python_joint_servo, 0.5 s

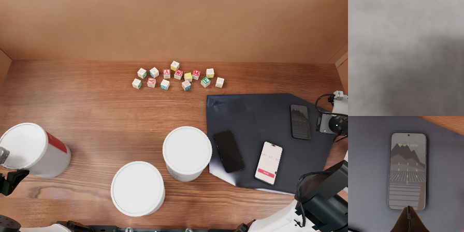R joints -43 116 98 -48 -18 -33, 385 -543 145, 48 -4 -88, -11 -99 -1, 0. L joints 66 95 72 -70 36 92, 199 473 159, 53 -26 -80, -41 -91 2, 96. Camera 75 -44 856, 41 2 -91, 3 -100 -1
right.servo_j([-0.753, 2.024, 1.708, -0.842, -0.312, -0.581])
right.gripper.move(0.000)
left.servo_j([1.157, 1.659, 1.264, -1.221, 0.628, 1.609])
left.gripper.move(0.096)

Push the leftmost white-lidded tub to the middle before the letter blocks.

left.servo_j([0.863, 1.698, 1.304, -1.200, 0.689, 1.523])
left.gripper.move(0.095)
